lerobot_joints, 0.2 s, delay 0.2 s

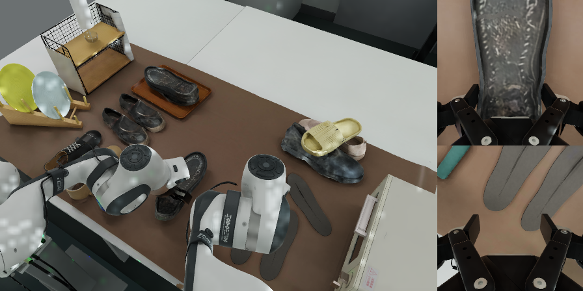R joints 15 -36 5 -159 2 124 -16, 314 -292 131, 0 0 -100, 60 -80 0, 74. L joints 32 -57 -90 -133 -59 128 -24, 328 -3 54, 26 1 -97, 10 -100 2, 85. Camera -6 -375 965, 51 31 -80, 52 -85 1
{"right_j1.pos": 15.4, "right_j2.pos": -35.9, "right_j3.pos": 5.2, "right_j4.pos": -159.1, "right_j5.pos": 1.7, "right_j6.pos": 123.7, "right_j7.pos": -16.3, "right_grip.pos": 84, "left_j1.pos": 32.3, "left_j2.pos": -56.9, "left_j3.pos": -90.5, "left_j4.pos": -133.1, "left_j5.pos": -58.9, "left_j6.pos": 128.1, "left_j7.pos": -24.4, "left_grip.pos": 97}

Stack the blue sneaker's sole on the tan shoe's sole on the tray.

{"right_j1.pos": 15.4, "right_j2.pos": -35.9, "right_j3.pos": 5.2, "right_j4.pos": -159.1, "right_j5.pos": 1.7, "right_j6.pos": 123.7, "right_j7.pos": -16.3, "right_grip.pos": 85, "left_j1.pos": 39.0, "left_j2.pos": -57.3, "left_j3.pos": -84.6, "left_j4.pos": -129.0, "left_j5.pos": -53.3, "left_j6.pos": 120.7, "left_j7.pos": -29.8, "left_grip.pos": 51}
